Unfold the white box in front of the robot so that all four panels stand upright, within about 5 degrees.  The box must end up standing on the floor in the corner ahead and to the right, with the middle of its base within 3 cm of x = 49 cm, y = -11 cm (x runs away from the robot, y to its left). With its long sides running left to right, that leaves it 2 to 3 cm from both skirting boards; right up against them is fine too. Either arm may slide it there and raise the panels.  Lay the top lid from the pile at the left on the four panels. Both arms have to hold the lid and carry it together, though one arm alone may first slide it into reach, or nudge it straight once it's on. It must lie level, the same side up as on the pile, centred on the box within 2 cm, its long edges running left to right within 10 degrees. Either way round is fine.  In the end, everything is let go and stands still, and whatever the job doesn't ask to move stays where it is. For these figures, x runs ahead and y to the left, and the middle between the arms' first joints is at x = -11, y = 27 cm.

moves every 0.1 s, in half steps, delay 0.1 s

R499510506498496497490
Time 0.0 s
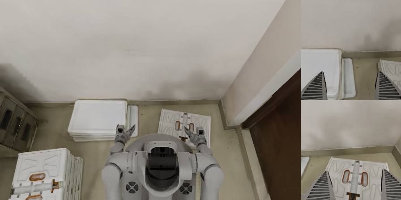C559 R578821374500564577600500500119e559773231 L449820380504561579600498497119e440771231

R500520513495490494490
R499526516494488492495
R503526518493488490500
R503526518493488490500
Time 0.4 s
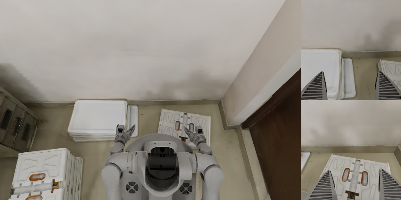C559 R578825376498566575600497506108e564777234 L449820380504561579600498497119e440771231

R503522518494490492491
R503524518494490492491
R502524519494488492500
R499526518494488492500
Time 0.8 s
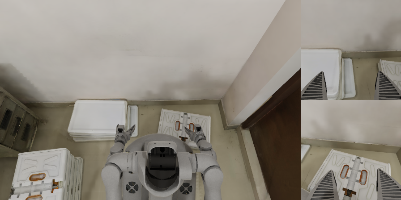C559 R578830380496570571599491514098e572783241 L449820380504561579600498497119e440771231

R498524517494488492500
R498524517493488490491
R498526517493488490491
R499526518494488492500
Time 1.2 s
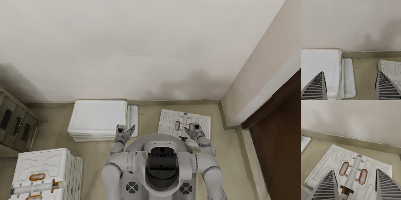C559 R577835383494573568597487522091e579786248 L449820380504561579600498497119e440771231

R500524517494488492500
R500524517492488493500
R499526516492488493491
R498526517494488492491
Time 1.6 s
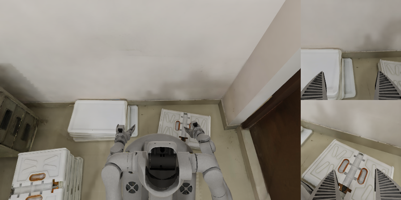C559 R577840387493577563593483532084e587788256 L449820380504561579600498497119e440771231

R496526515493488490500
R499526516493488490500
R502522516494490492500e542498539
R502522513494488492491e540494537
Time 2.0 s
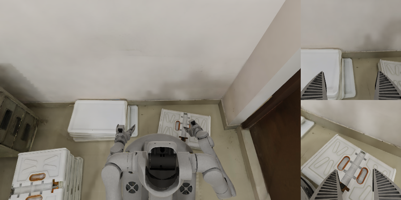C559 R576846389492581559589480540079e594788264 L449820380504561579600498497119e440771231

R505524514493488490491
R502526513493488490500
R505526516493488490500
R505520514494490492500
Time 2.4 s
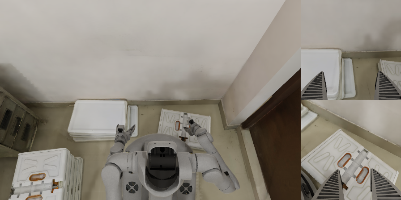C559 R576851392492584554584477549070e600787271 L449820380504561579600498497119e440771231

R507518512494490492491
R502526509494488492491
R503528510493488490495
R500524513493486490500
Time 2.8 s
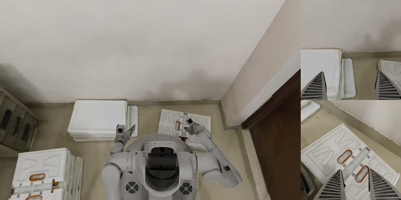C559 R576856393492587550579475556060e605786277 L449820380504561579600498497119e440771231

R505514514495490494500
R507516512495490494490
R499524508494488492490
R501524512493486490500
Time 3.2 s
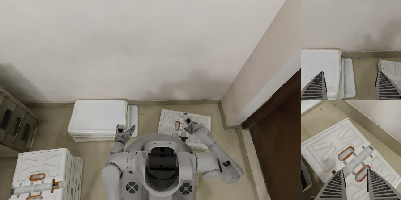C559 R575862394493590544572474564049e609784284 L449820380504561579600498497119e440771231

R506522515494486489500e525482546
R510508517500492493500
R509508516498492494491
R502522506494488492491
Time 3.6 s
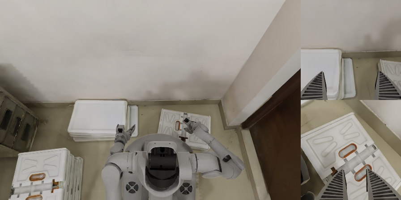C559 R576865395495591540566473570047e612782290 L449820380504561579600498497119e440771231

R503524510493486490500
R506520515494488489500
R508518517496488491491
R505520514496486491491
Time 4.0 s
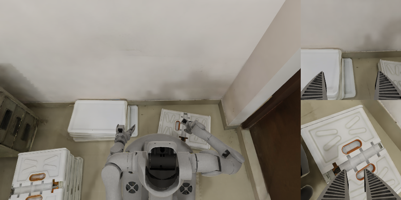C559 R575872394497594533557474578035e614780298 L449820380504561579600498497119e440771231

R506522511494486489500
R506520511494486489500
R505518514496486491490
R503518510494486492490
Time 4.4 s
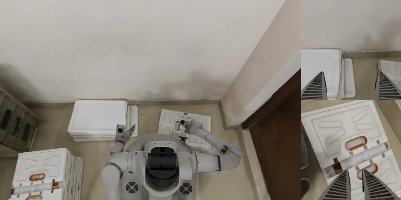C559 R575878394501596528546475585025e614778305 L449820380504561579600498497119e440771231

R503520508493486490500
R503518510496488491500
R500508513499492496500
R499510508496492495491
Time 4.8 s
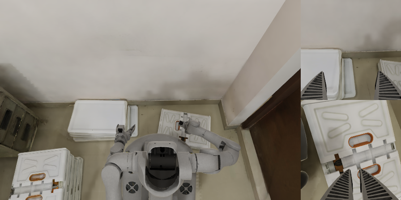C559 R576882394504597524538476589019e613777310 L449820380504561579600498497119e440771231

R500516503495490494491
R499514508496490495500
R499514506496492495500
R499512506496492495500
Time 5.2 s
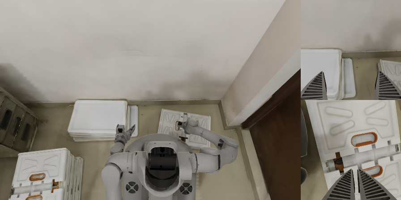C559 R576887393507598520531478593010e612777313 L449820380504561579600498497119e440771231

R496510505496492495500
R499508506498494497500
R499508506498494497491
R500510503498494497491
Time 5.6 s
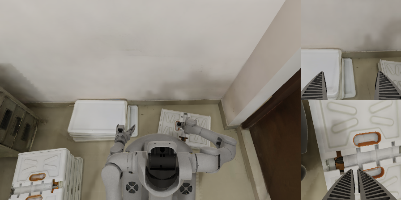C559 R575889393508598518527480594005e611777316 L449820380504561579600498497119e440771231

R498508504498496497500
R498506501498496497500
R498506501499496496500
R500506503499496496500
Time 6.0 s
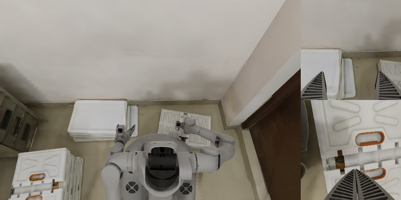C559 R575891393510598517523481595000e609777318 L449820380504561579600498497119e440771231

R501506502498496497500
R502506503499496498500
R500506503499494498500
R500508500498494497500
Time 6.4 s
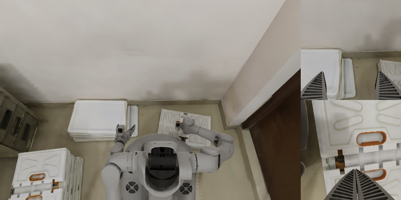C559 R575892393512598516520482596000e608777319 L449820380504561579600498497119e440771231

R500506503
R500506503499496498500
R500508500498496497500
R498506501498496497500
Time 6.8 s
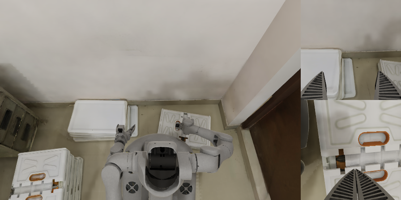C559 R575894393513598515517483597000e607777320 L449820380504561579600498497119e440771231

R498502504
hold
hold
hold
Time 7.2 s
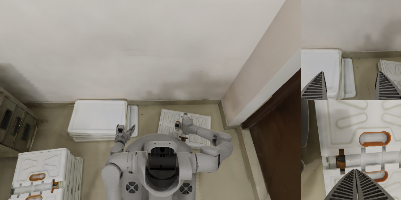C559 R575894393513598514516483597000e606777321 L449820380504561579600498497119e440771231

hold
R497510492
R495518486499500496500
R493526480
R494526479499502496500
R496526478
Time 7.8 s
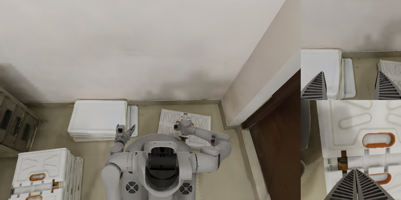C559 R574897391515598514516483597000e604779321 L449820380504561579600498497119e440771231

R495526476499502496500
R495526476498502494500
R496522481
R498522484499502496500
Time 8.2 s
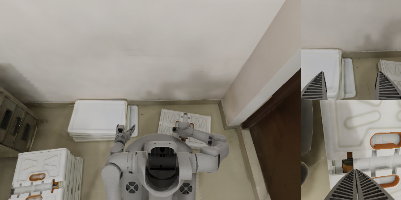C559 R572902387518598513516484597000e600782320 L449820380504561579600498497119e440771231

R502526483
R500530480
R500530483500500497500e480520480
R496524488e480518483
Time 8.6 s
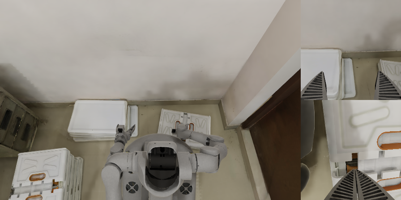C559 R573907385521597514516483597000e597785318 L449820380504561579600498497119e440771231

R497526482
R500528487
R504530492
R502522493
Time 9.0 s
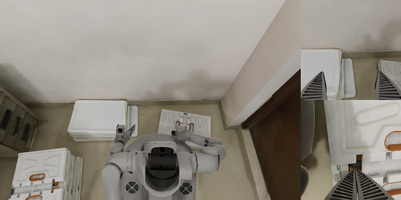C559 R573912383521597513516483597000e594787316 L449820380504561579600498497119e440771231

R504520492
R510524493
R511524492
R517514492499500498500
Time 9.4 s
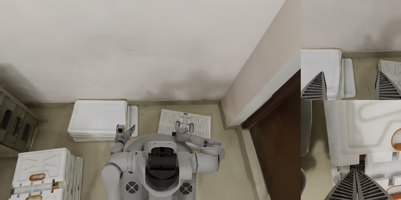C559 R575917382521597513516483597000e593788314 L449820380504561579600498497119e440771231

R524506495499498496500
R531504494
R533500498499498496500
R533500498500498493500
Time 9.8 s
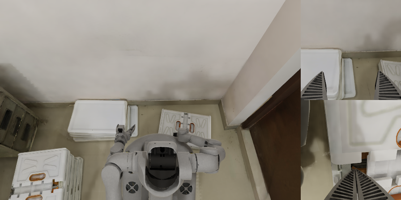C559 R579917381523596513514484598000e594787314 L449820380504561579600498497119e440771231

R532500499500496493500
R537500500500498493500
R540498500498498494500
R538498501498496494500
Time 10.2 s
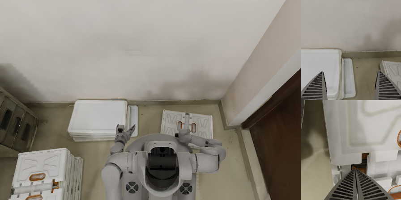C559 R583918381526596513511484598000e595787314 L449820380504561579600498497119e440771231

R538498504500496493500e504500492
R538498504501498492500e503502490
R535502496501498494500
R534504495498498494500
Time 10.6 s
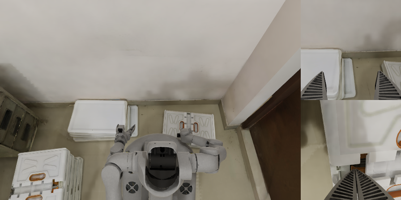C559 R590917382530595514507484598000e597787314 L449820380504561579600498497119e440771231

R539502496500496493500
R536500501499496496500
R535500504499496496500
R536498505
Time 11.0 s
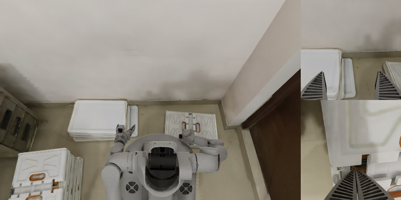C559 R596918381532594514503484599000e598786313 L449820380504561579600498497119e440771231

R540498503502496496500
R540498503501496494500
R535498504500496497500
R534498505502496499500
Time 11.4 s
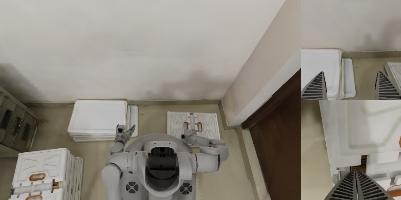C559 R601918382534593515501484599000e601785313 L449820380504561579600498497119e440771231

R536496505502496499500
R534496505502494499500
R524496505
R518490504
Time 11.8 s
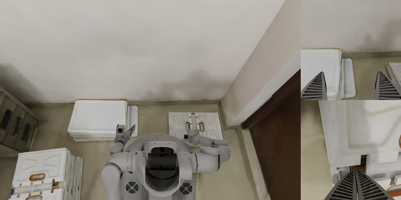C559 R607917382533593516498484599000e604783312 L449820380504561579600498497119e440771231

R515482504504498499500
R521476504
R526474505502498496500
R522482503
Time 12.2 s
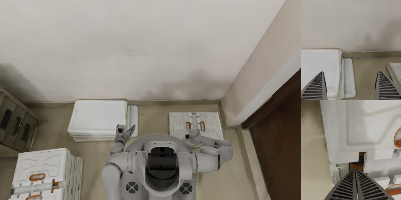C559 R610914383533593518495483598000e608781311 L449820380504561579600498497119e440771231

R520480503
R521474504502500496500
R524472505
R522472503
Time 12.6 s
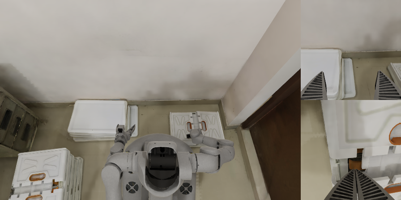C559 R612911383534592518494483598000e611779310 L449820380504561579600498497119e440771231

R522470503502500496500
R525470504501500494500
R522476503
R521476504502502496500
